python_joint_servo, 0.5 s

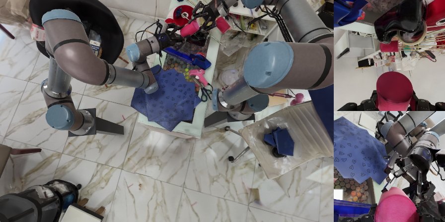R joints 82 -92 113 -85 -45 3, 401 -210 245, -20 74 -64, 43 65 62, 56. L joints 19 -52 112 -230 -84 9, 389 -169 226, 41 -90 -16, 91 38 16, 52. Camera -165 -27 1014, 18 -1 -98, -9 -100 -1
right.servo_j([1.428, -1.611, 1.976, -1.489, -0.789, 0.046])
right.gripper.move(0.056)
left.servo_j([0.332, -0.907, 1.958, -4.019, -1.472, 0.161])
left.gripper.move(0.052)

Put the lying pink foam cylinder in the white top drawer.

right.servo_j([1.428, -1.611, 1.978, -1.490, -0.786, 0.042])
right.gripper.move(0.016)
left.gripper.move(0.080)
